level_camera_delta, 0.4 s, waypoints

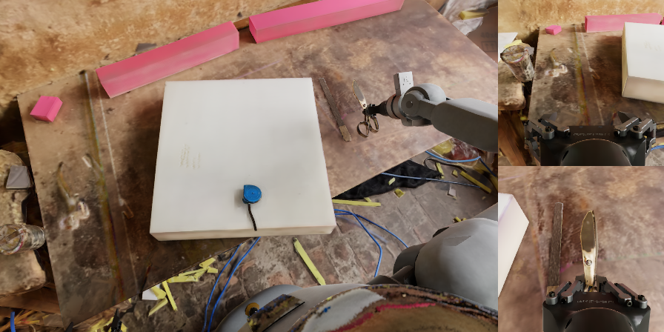R 410 878 653, -10 84 53, 99 1 17, 20. L -356 796 14, -20 58 79, 96 -3 27, 102. Camera 946, 0 89 45, 100 0 0

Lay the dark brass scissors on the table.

R524531512500498499480
